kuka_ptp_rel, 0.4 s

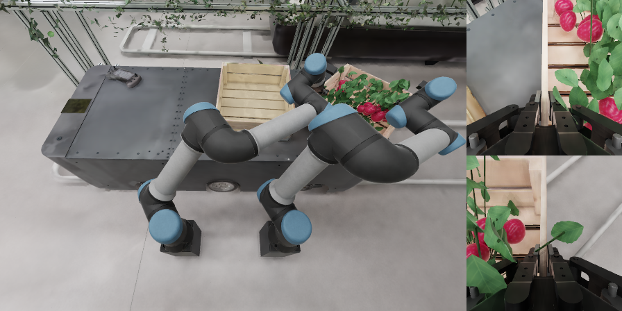R joints -242 -73 88 -137 -81 -15, 487 -800 155, 38 -38 -84, -70 -71 1, 9. L joints -237 -48 51 -128 -83 -10, 625 -416 155, 41 -41 -81, -70 -71 0, 9. Camera -151 9 832, 51 -2 -86, 0 -100 2

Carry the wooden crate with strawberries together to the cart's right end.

R: PTP_REL {A1 0.00, A2 0.21, A3 0.68, A4 -0.89, A5 0.00, A6 0.00}
R: GRIP(0.0)
L: PTP_REL {A1 0.00, A2 0.07, A3 0.87, A4 -0.94, A5 0.00, A6 0.00}
L: GRIP(0.0)
